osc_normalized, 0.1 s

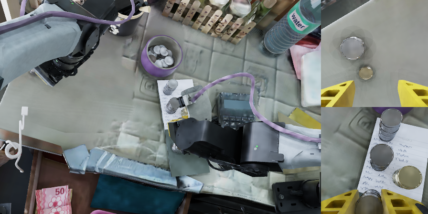R 185 -61 58, 56 19 -81, 31 -95 0, 23. L 322 206 50, 21 17 -96, 71 -71 3, 46. Camera 4 192 722, 30 -29 -91, -9 -96 27

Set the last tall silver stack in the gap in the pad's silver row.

[-0.001, 0.000, -0.002, 0.005, 0.002, 0.001, 1.00, 0.000, 0.000, 0.000, -0.006, -0.002, 0.004, 0.00]
